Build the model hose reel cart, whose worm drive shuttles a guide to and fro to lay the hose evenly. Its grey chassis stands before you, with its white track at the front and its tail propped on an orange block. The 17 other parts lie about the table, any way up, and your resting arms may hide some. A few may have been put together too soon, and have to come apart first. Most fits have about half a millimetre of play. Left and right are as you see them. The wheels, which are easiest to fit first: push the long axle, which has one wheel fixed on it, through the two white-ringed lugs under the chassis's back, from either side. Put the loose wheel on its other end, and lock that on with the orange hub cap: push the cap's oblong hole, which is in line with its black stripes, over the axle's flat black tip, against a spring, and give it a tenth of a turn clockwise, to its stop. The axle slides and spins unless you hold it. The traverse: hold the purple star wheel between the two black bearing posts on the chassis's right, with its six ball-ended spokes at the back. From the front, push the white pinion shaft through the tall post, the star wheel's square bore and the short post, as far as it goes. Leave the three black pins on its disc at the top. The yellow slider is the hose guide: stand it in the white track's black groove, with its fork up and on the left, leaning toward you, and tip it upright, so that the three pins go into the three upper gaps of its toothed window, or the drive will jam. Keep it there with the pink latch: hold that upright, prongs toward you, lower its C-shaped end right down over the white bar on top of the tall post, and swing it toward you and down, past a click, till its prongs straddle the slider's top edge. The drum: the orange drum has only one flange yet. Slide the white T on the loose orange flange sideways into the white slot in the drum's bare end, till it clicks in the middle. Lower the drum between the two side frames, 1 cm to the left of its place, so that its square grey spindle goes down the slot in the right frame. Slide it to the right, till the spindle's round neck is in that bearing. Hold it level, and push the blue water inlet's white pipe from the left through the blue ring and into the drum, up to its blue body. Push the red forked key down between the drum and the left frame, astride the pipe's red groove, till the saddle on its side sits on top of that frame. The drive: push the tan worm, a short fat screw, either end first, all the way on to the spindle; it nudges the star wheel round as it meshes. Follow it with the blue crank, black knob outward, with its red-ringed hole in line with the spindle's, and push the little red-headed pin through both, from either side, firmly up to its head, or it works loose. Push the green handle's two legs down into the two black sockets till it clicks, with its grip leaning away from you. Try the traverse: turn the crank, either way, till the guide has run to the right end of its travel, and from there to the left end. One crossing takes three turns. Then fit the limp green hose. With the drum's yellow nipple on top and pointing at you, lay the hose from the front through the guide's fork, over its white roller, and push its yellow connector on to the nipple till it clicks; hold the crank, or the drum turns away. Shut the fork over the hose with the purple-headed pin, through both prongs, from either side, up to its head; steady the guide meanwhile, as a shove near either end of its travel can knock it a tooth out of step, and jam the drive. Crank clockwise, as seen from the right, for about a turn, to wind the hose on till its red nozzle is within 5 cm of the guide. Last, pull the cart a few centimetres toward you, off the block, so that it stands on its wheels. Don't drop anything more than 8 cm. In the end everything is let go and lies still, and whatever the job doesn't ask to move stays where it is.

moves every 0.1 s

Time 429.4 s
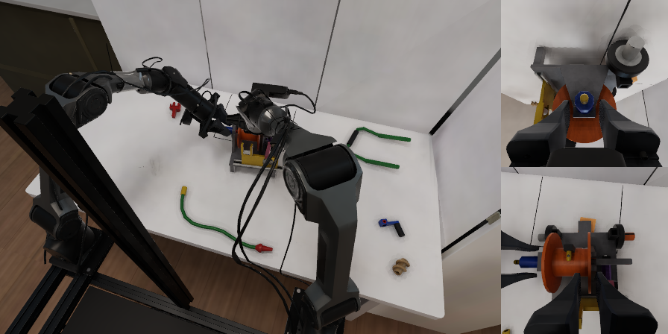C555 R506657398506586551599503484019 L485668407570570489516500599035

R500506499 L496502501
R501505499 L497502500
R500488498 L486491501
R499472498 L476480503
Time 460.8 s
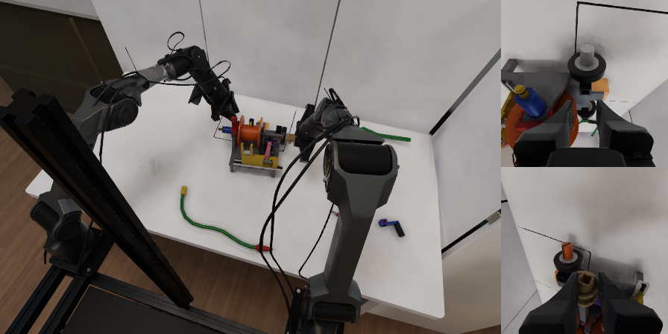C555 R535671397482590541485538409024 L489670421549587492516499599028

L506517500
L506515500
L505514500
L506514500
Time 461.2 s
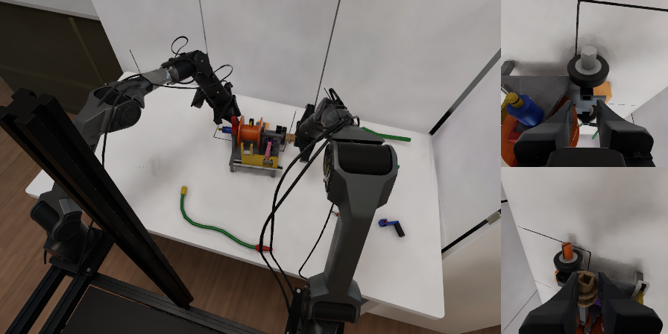C555 R535671397482590541485538409024 L490672421549587492517500599028

L507514500
L507514500
L505512501
L503509501
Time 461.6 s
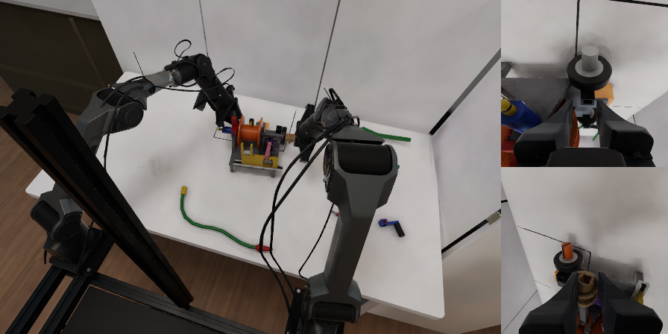C555 R535671397482590541485538409024 L492675420549587492517500599028

L503507502
L502506502
L502506502500499499472
L502507501500499499472
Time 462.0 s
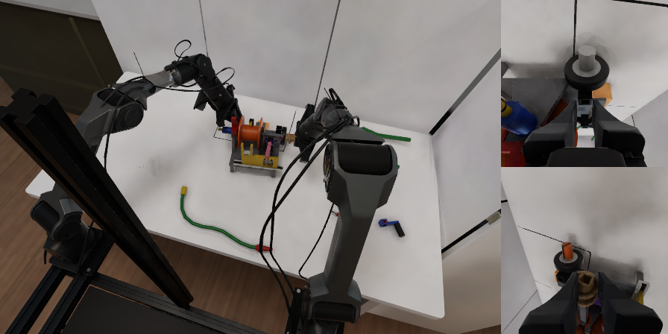C555 R535671397482590541485538409024 L492675421549587492516499599018

L502506500500500500483
L501506500500500500483
L501506500500500500483
L501505500
L501505500
L501505500
L501505500
L501505500
L501505500
L501505500
L501505500
R500497501501499499490 L501505500
R499494502502498498490 L501505500
R499494502 L501505500
R499495502 L501505500
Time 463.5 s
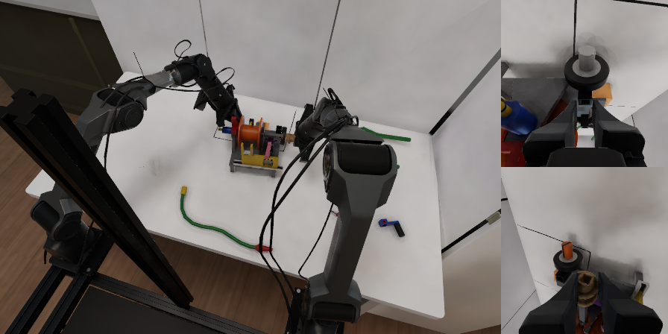C555 R535671397482590540487539409024 L492675421549587492516500599018

R500495502 L501505500
R500495502 L501505500
R500495502 L501505500
R498496502 L501505500
R495497501 L501505500
R493498502 L501505500
R492498502 L501505500
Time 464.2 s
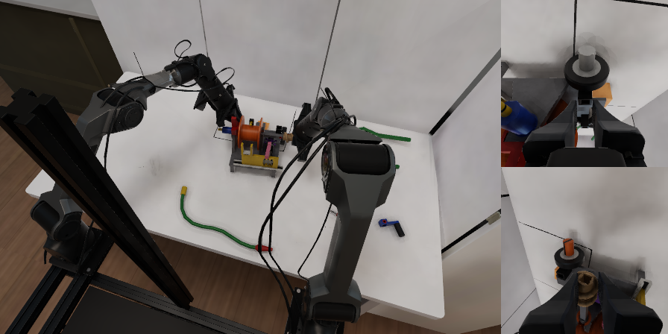C555 R533671397483589541488540409024 L492675421549587492516500599018

R494498501 L501505500
R493499501 L501505500
R492499500 L501505500
R492499501 L501505500
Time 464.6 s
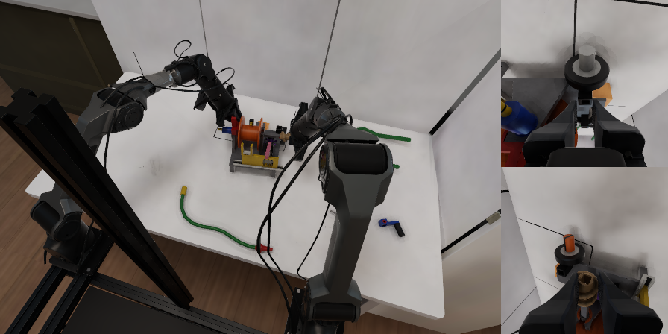C555 R531670398483589542488540409024 L492675421549587492516500599018

R492499501 L501505500
R492499501 L501505500
R492500501 L501505500
R491500501 L501505500
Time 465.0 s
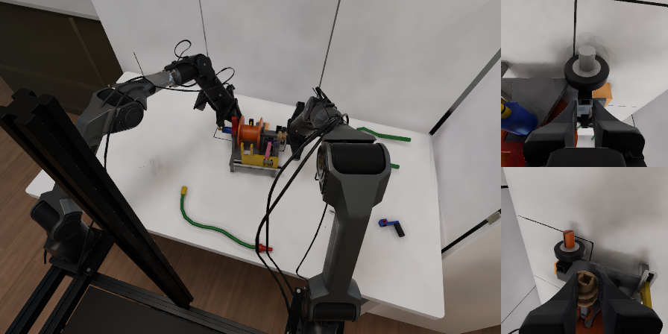C555 R529670398483589542488540409024 L492675421549587492516500599018

R490500501 L501505500
R491500501 L501505500
R490500501 L501505500
R490500502 L501505500
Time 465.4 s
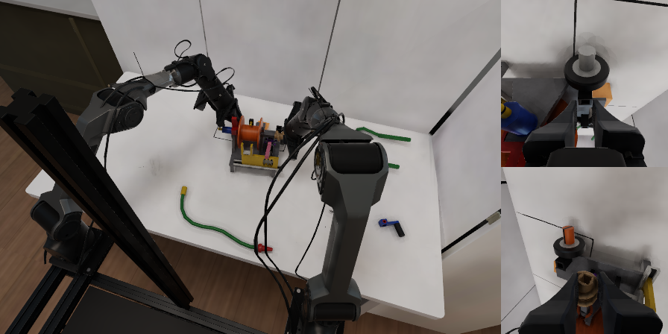C555 R527670398483589542488540409024 L492675421549587492516500599018

R490501502 L501505500
R490500502 L501505500
R490500501 L501505500
R491500501 L501505500
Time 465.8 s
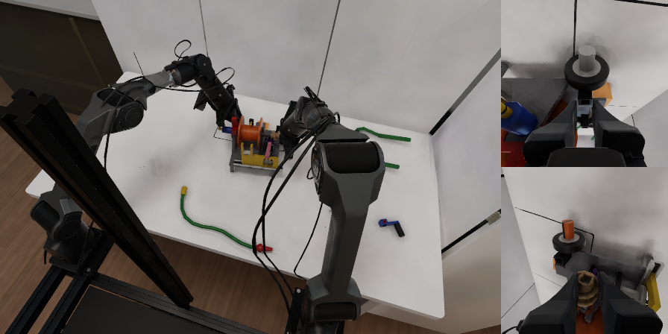C555 R524670399483589542488540409024 L492675421549587492516500599018

R490500501 L501505500
R489500502 L501505500
R490500501 L501505500
R490500501 L501505500
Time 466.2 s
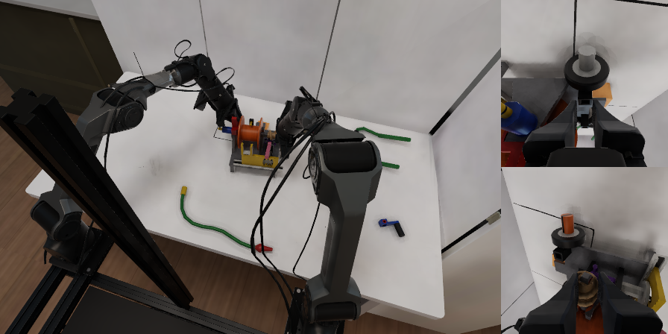C555 R522670399483589542488540409024 L492675421549587492516500599018

R490500501 L501505500
R490501502 L501505500
R492501501 L501505500
R495500501 L501505500
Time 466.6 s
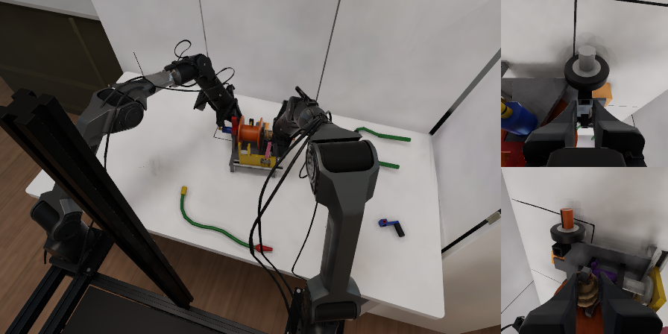C555 R519670400483589542488540409024 L492675421549587492516500599018

R497500500 L501505500
R498500500 L501505500
L501505500
L501505500
L501505500
L501505500
L501505500
L501505500
L501505500
R500500500493501502490 L501505500
R501500499486501503490 L501505500
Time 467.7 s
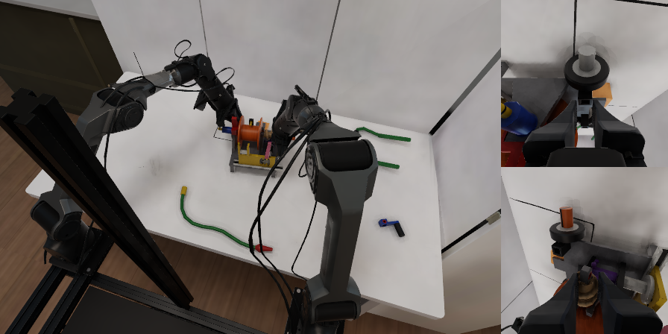C555 R519670400483591538488537408024 L492675421549587492516500599018

R501499498481501504490 L501505500
R501499497480501504490 L501505500
R501499497480501504490 L501505500
R501499497480501504490 L501505500
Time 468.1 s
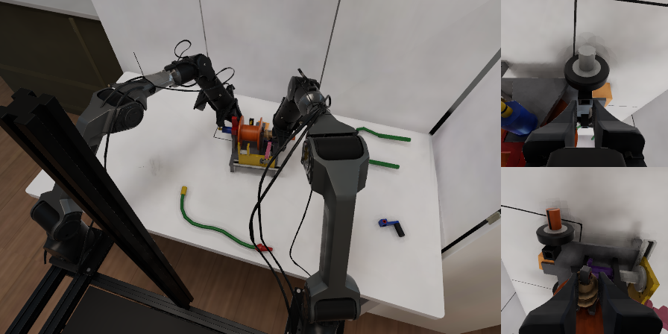C555 R519670399480596517487515402024 L492675421549587492516500599018

R501499497487501503490 L501505500
R500500498493501502490 L501505500
R500500498497501502514 L501505500
R500500498499501501507 L501505500
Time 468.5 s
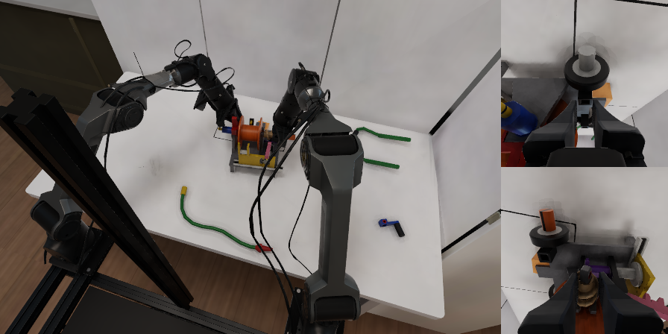C555 R519670399479597510487507401029 L492675421549587492516500599018

R500500499499501501505 L501505500
L501505500
R501500498 L501505500
R502501499 L501505500
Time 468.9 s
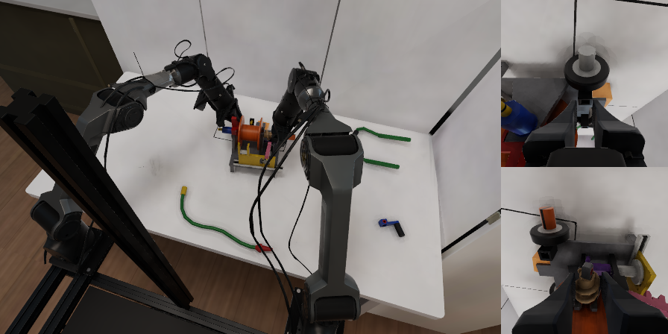C555 R518669400478597510487507401031 L492675421549587492516500599018

R502501499 L501505500
R502501499 L501505500
R502501499 L501505500
R506501499506500502500 L501505500
R510500499511499503500 L501505500
R511500502513498503500 L501505500
R510498504515497502500 L501505500
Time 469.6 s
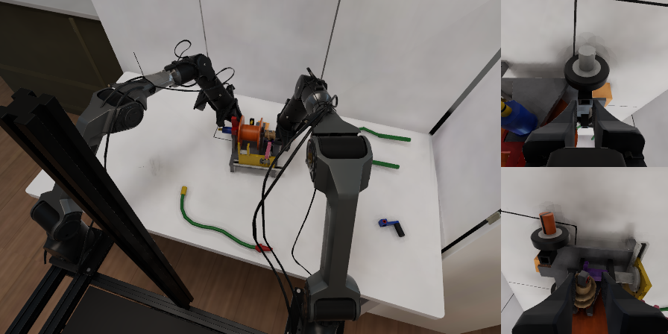C555 R521670398475595517486514402031 L492675421549587492516500599018

R509498504516497503500 L501505500
R507498504516497503500 L501505500
R505497505519498503500 L501505500
R503497505521497503500 L501505500
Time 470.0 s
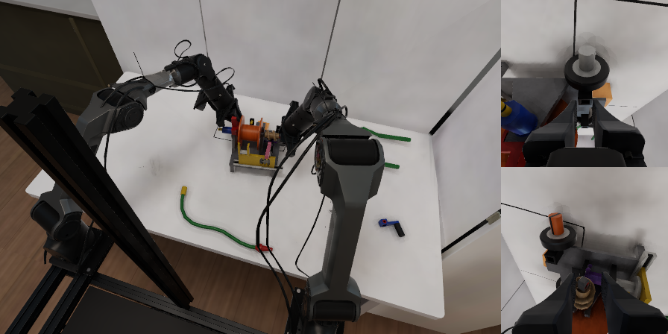C555 R523671398470590531488529405031 L492675421549587492516500599018

R502497506523497504500 L501505500
R503496507524497504500 L501505500
R503496507524497504500 L501505500
R503496507524498503500 L501505500
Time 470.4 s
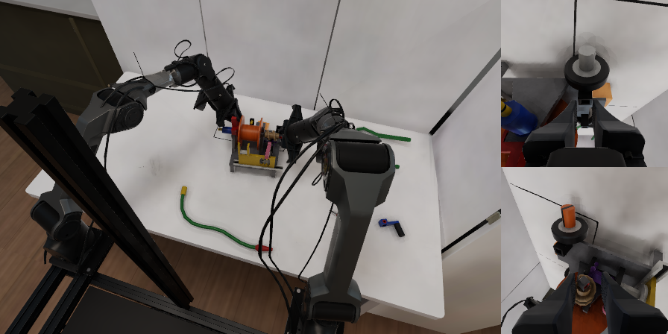C555 R522671399463579548488547413031 L492675421549587492516500599018

R503496506524498503500 L501505500
R503497505524498502500 L501505500
R504497504517499501500 L501505500
R503497502510499499500 L501505500
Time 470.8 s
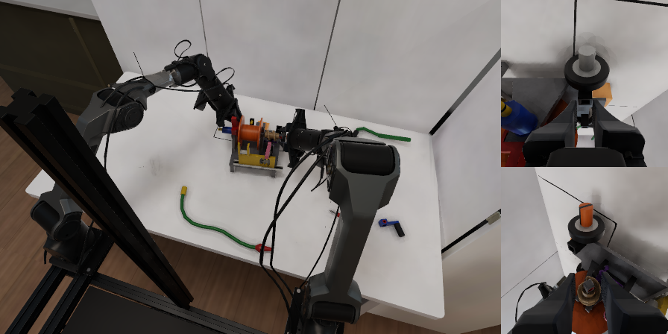C555 R523671401459564565486566427031 L492675421549587492516500599018

R500498500503499499500 L501505500
R499500498 L501505500
R499501498 L501505500
R499501498 L501505500
R499501498 L501505500
R499501498 L501505500
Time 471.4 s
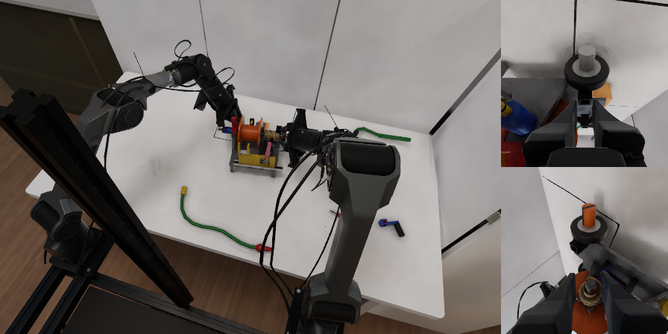C555 R524670401459562567486568428031 L492675421549587492516500599018

R499500498 L501505500
L501505500
L501505500
L501505500
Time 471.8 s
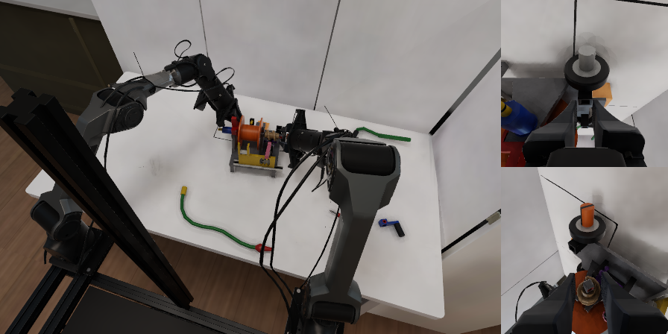C555 R524671401459563566487568428031 L492675421549587492516500599018

L501505500
L501505500
L501505500
L501505500
L501505500
R500500500500500500468 L501505500
R500500500500500500468 L501505500
R499500500500500500483 L501505500
